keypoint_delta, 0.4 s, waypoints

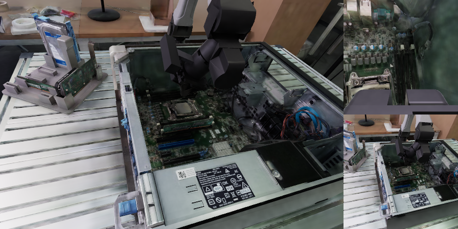R 80 348 432, -47 87 15, -18 -25 95, 0. Camera 398, 8 71 70, 99 -11 0

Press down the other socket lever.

R508506499501501496501503497
